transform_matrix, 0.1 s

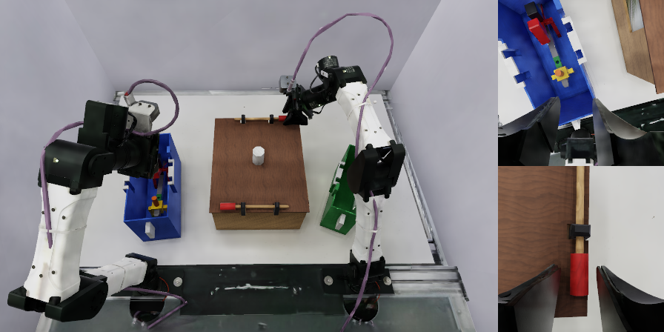R 455 -105 216, 9 82 -57, 99 1 17, 35. L 211 249 330, 61 -17 -78, -26 -96 0, 35. Camera -162 15 944, 51 -1 -86, -1 -100 0
right matrix: -0.143 0.985 0.092 0.455 0.577 0.007 0.817 -0.105 0.804 0.170 -0.569 0.216; gripper: 0.035
left matrix: 0.750 -0.262 0.607 0.211 -0.203 -0.965 -0.166 0.249 0.629 0.002 -0.777 0.330; gripper: 0.035

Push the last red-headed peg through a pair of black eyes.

right matrix: -0.133 0.987 0.094 0.452 0.599 0.005 0.801 -0.128 0.790 0.163 -0.592 0.234; gripper: 0.036
left matrix: 0.750 -0.264 0.606 0.211 -0.204 -0.965 -0.167 0.249 0.629 0.002 -0.778 0.330; gripper: 0.036
